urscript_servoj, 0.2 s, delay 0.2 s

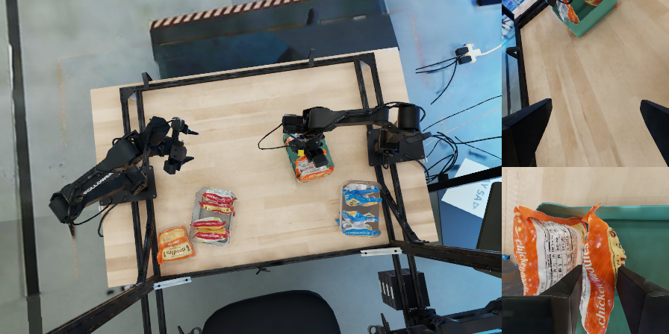R joints -14 97 64 -59 -25 -25, -3 -166 91, -42 7 -91, 89 21 -40, 26. L joints 31 45 44 -46 19 55, 71 223 211, 5 -72 -70, -84 35 -42, 79. Camera -209 74 1448, 15 -2 -99, -15 -99 0
servoj([-0.2443, 1.7007, 1.1180, -1.0223, -0.4384, -0.4442]) # right
rq_move(172) # right
servoj([0.5449, 0.7936, 0.7756, -0.8005, 0.3345, 0.9552]) # left
rq_move(3) # left

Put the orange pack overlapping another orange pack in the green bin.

servoj([-0.2290, 1.7077, 1.1119, -1.0316, -0.4363, -0.4261]) # right
rq_move(255) # right
rq_move(0) # left
